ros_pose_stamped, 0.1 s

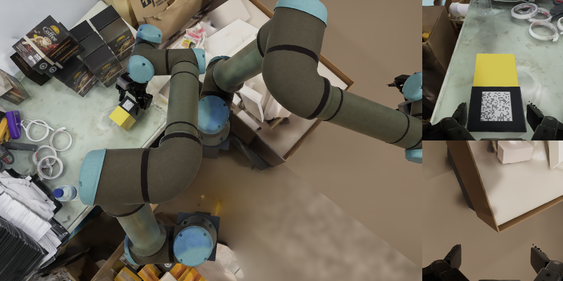R -613 -359 186, 13 -35 -93, 51 -78 36, 88. L 309 -235 87, 32 56 -77, 87 -50 0, 78. Camera -33 43 1172, 2 -17 -99, -99 -13 0
right_pose: {position: {x: -0.6126, y: -0.3589, z: 0.1859}, orientation: {x: 0.943, y: 0.275, z: 0.013, w: 0.188}}
right_gripper: {position: 0.0876}
left_pose: {position: {x: 0.3091, y: -0.2348, z: 0.0866}, orientation: {x: -0.815, y: -0.470, z: -0.294, w: 0.172}}
left_gripper: {position: 0.0775}

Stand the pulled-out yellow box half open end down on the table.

left_pose: {position: {x: 0.3084, y: -0.2354, z: 0.0862}, orientation: {x: -0.816, y: -0.466, z: -0.296, w: 0.171}}
left_gripper: {position: 0.0781}
